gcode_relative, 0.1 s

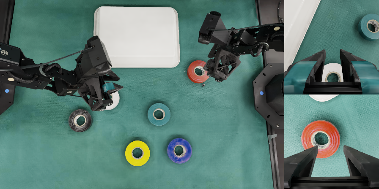R 96 -223 59, 7 27 -96, 91 -42 -6, 37. L 14 53 97, 15 -67 -73, -92 -36 15, 24. Camera -131 3 678, 19 -3 -98, 1 -100 3

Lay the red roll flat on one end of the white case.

T1 G91 G1 X-0.2 Y0.6 Z-2.2 A-0.8 B-0.7 C1.3 S37.5
T2 G91 G1 X-11.1 Y-7.6 Z0.1 A0.9 B-1.8 C-1.7 S28.4
